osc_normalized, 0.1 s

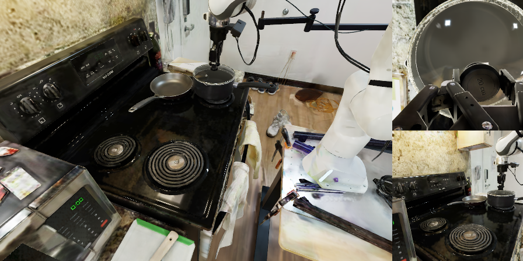R 525 -244 209, 0 -1 -100, 0 100 -1, 52. Camera 332 580 608, 24 -67 -70, -94 -33 0

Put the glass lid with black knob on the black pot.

[-0.001, -0.002, 0.001, 0.000, 0.000, 0.000, 0.72]
